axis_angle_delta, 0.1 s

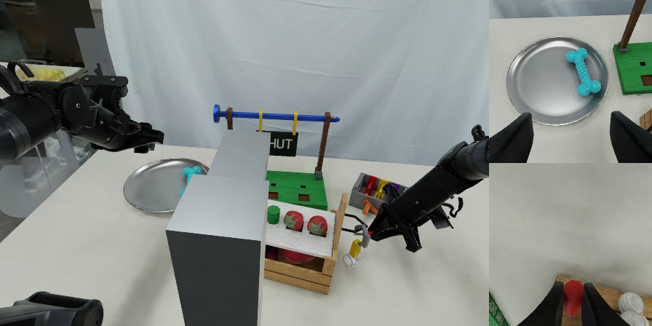R 337 -209 70, 2 47 -88, -99 -13 -9, 13. L 289 293 267, 74 4 -67, 5 -100 -1, 57. Camera -176 -22 566, 81 17 -56, 20 -98 0

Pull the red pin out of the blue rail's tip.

right position: -1.8 0.0 -3.5; rotation: 0.18 0.86 -0.47 6.8; gripper: 0.0
left position: 0.0 0.0 0.0; gripper: 5.8
